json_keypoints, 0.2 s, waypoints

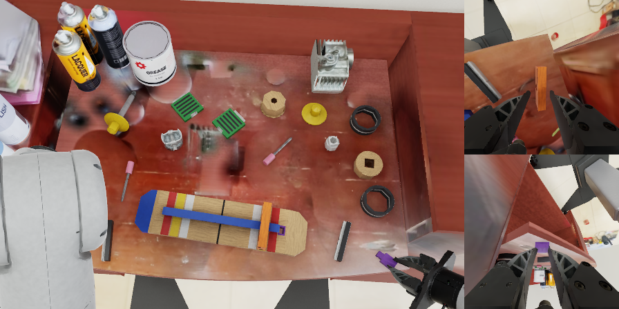R 251 -361 13, 44 56 -70, -79 62 0, 23. L 322 369 64, 9 20 -98, 39 89 22, 41. Camera 103 -12 972, 38 2 -93, 6 -100 0
{"right": {"points": [198.5, -427.6, 97.8, 268.0, -373.9, 13.2, 234.0, -347.3, 13.1]}, "left": {"points": [310.5, 344.8, 180.8, 333.8, 396.2, 70.6, 309.6, 341.6, 57.0]}}

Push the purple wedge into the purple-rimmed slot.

{"right": {"points": [197.2, -426.2, 97.4, 257.9, -366.1, 12.5, 242.2, -353.6, 12.5]}, "left": {"points": [309.9, 345.1, 180.2, 334.2, 397.1, 70.3, 310.5, 341.3, 56.3]}}
